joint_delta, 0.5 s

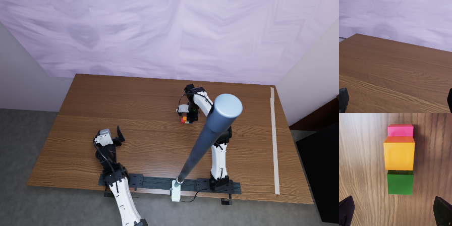R joints 18 128 105 -70 0 -71, 398 -115 81, -5 -2 -100, 100 0 -5, 72. L joints 30 4 4 -8 14 -1, 223 336 206, 95 29 -11, 29 -95 7, 96. Camera -100 18 1009, 49 1 -87, 5 -100 2

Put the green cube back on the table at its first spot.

R500474498498501500501 L500500500500500500501
